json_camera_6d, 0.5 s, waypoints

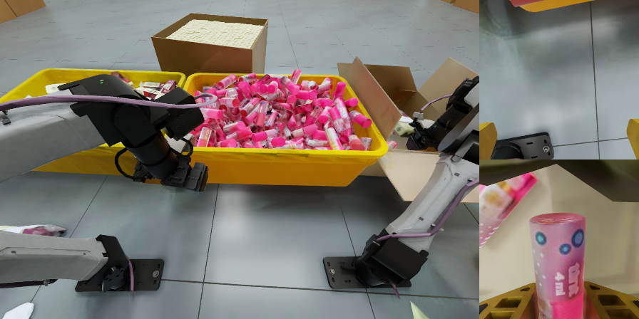R 626 -24 673, 2 62 79, 99 7 -9, 29. L -148 54 452, 3 50 86, 99 13 -11, 94. Camera 566, 0 -64 -77
{"right": {"position": [0.626, -0.024, 0.673], "rotation": [0.111, -0.785, 0.610, 0.994, 0.074, -0.086], "gripper": 0.029}, "left": {"position": [-0.148, 0.054, 0.452], "rotation": [0.164, -0.855, 0.492, 0.986, 0.127, -0.107], "gripper": 0.094}}

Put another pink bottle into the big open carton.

{"right": {"position": [0.627, -0.020, 0.685], "rotation": [0.079, -0.788, 0.610, 0.997, 0.070, -0.038], "gripper": 0.022}, "left": {"position": [-0.147, 0.053, 0.452], "rotation": [0.160, -0.855, 0.494, 0.987, 0.125, -0.104], "gripper": 0.094}}
